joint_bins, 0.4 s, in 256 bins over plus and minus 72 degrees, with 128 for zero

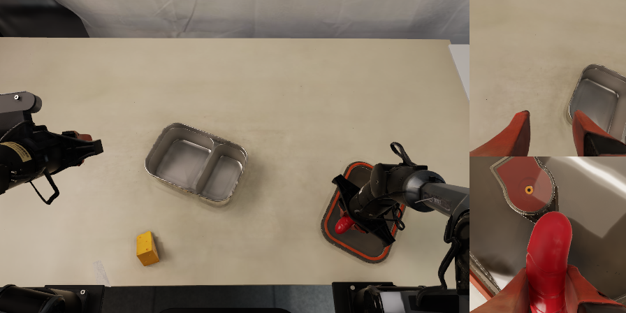R joints 1 91 -25 3 30 56, 183 -296 23, 0 0 -100, -86 -51 0, 26. L joints -10 55 -45 0 45 -17, 255 235 250, 64 -12 -76, 2 -98 17, 33. Camera -16 -34 738, 45 0 -90, -1 -100 0

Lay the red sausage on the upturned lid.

128 128 128 128 128 128 114 128 128 128 128 128 128 85
